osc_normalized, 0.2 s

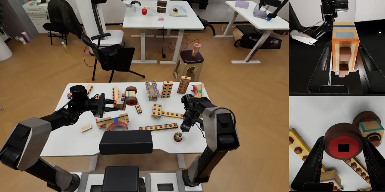R 245 -320 80, -1 -1 -100, -85 53 1, 51. L 284 58 269, 6 -98 -20, 100 5 8, 31. Camera -86 -54 804, 62 -4 -78, -4 -100 1

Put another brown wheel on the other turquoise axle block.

[-0.082, 0.075, 0.055, -0.005, -0.015, 0.079, 0.79, 0.000, 0.000, 0.000, 0.000, 0.000, 0.000, 1.00]
